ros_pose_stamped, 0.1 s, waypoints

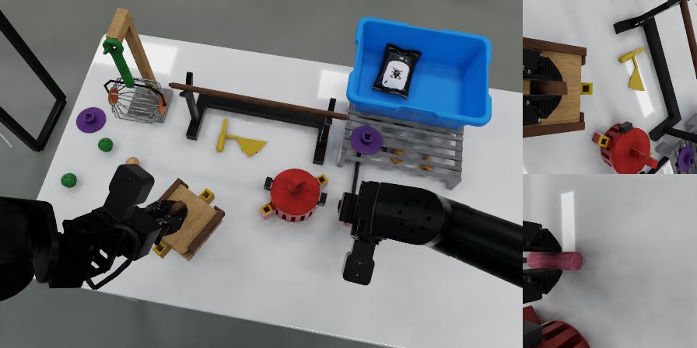R 459 -119 23, 33 0 -94, 3 100 1, 20. L 355 222 144, 56 -30 -77, -45 -89 1, 14. Camera 142 22 896, 39 7 -92, 18 -98 0
right_pose: {position: {x: 0.4586, y: -0.1188, z: 0.0230}, orientation: {x: 0.018, y: 0.985, z: 0.001, w: 0.169}}
right_gripper: {position: 0.0197}
left_pose: {position: {x: 0.3550, y: 0.2216, z: 0.1439}, orientation: {x: 0.915, y: -0.217, z: 0.328, w: 0.084}}
left_gripper: {position: 0.0142}

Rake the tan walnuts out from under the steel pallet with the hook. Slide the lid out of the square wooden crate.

right_pose: {position: {x: 0.4767, y: -0.1519, z: 0.0252}, orientation: {x: 0.020, y: 0.985, z: -0.001, w: 0.171}}
right_gripper: {position: 0.0069}
left_pose: {position: {x: 0.3611, y: 0.2228, z: 0.1418}, orientation: {x: 0.883, y: -0.323, z: 0.321, w: 0.116}}
left_gripper: {position: 0.0001}
